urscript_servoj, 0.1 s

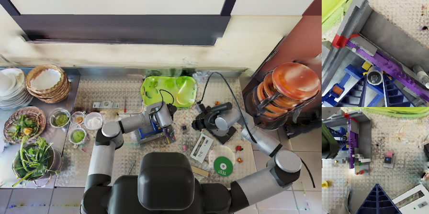R joints -75 -89 69 -112 -110 53 -73, 381 -202 162, 22 44 -87, 35 -87 -35, 0. L joints -85 21 -70 -69 66 85 55, 434 -7 50, 19 4 -98, -55 -82 -15, 28. Camera 44 -2 1171, 41 -2 -91, 0 -100 2
servoj([-1.3038, -1.5591, 1.2028, -1.9529, -1.9266, 0.9269, -1.2779]) # right
rq_move(255) # right
servoj([-1.4859, 0.3608, -1.2263, -1.2118, 1.1578, 1.4798, 0.9653]) # left
rq_move(186) # left

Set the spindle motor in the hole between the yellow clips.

servoj([-1.4807, 0.3587, -1.2301, -1.2122, 1.1540, 1.4755, 0.9639]) # left
rq_move(255) # left
